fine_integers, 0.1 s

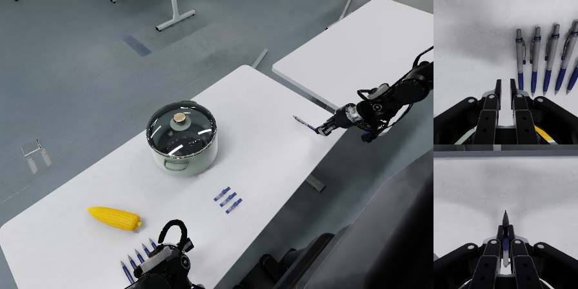R 321 -429 39, 40 3 -92, -8 100 0, 8. L 322 258 54, 31 -3 -95, 10 99 0, 15. Camera 166 219 725, 43 -36 -83, -64 -77 0
32098,-42882,3896,-1144,27248,245,826,32227,25773,5353,1441,28253,-229,1457

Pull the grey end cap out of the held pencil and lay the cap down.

31870,-37292,4983,-3238,27083,805,0,31320,22733,5433,5856,28385,-674,2210
